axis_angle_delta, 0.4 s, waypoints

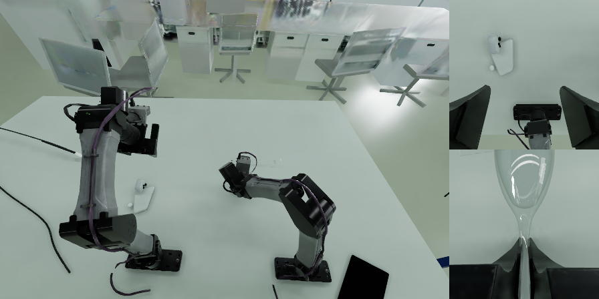R 344 -36 26, 71 -9 -70, -13 -99 0, 5. L 279 321 315, 47 0 -88, -2 -100 -1, 87. Camera -107 28 848, 62 1 -78, 6 -100 3

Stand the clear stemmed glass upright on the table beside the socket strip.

right position: -0.2 0.0 -0.3; rotation: -0.43 0.78 0.44 1.1; gripper: 0.0
left position: 0.0 0.0 0.0
